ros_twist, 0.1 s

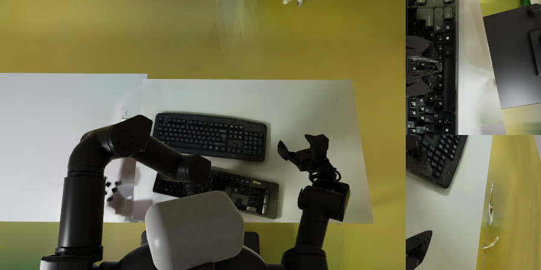R 479 -343 121, 77 21 -59, 25 -97 -2, 92. L 288 -3 44, 0 0 -100, 21 98 0, 14. Camera 69 -24 1301, 33 1 -94, 1 -100 -1

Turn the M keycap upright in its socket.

right_twist: {linear: {x: 0.000, y: 0.000, z: 0.000}, angular: {x: 0.00, y: 0.00, z: 0.00}}
right_gripper: {position: 0.092}
left_twist: {linear: {x: -0.011, y: 0.007, z: -0.011}, angular: {x: -0.02, y: 0.04, z: 0.05}}
left_gripper: {position: 0.000}
